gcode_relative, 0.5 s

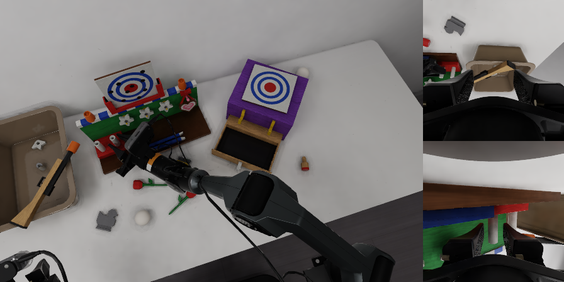R 490 161 60, 73 66 -17, -67 74 0, 30. L 199 331 209, 61 12 -79, -17 99 2, 55. Camera 130 -7 767, 37 -11 -92, -30 -96 0

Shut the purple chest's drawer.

T1 G91 G1 X-18.1 Y-17.1 Z2.1 A0.0 B0.0 C0.0 S29.8
T2 G91 G1 X0.0 Y0.0 Z0.0 A0.4 B-0.1 C0.0 S46.3
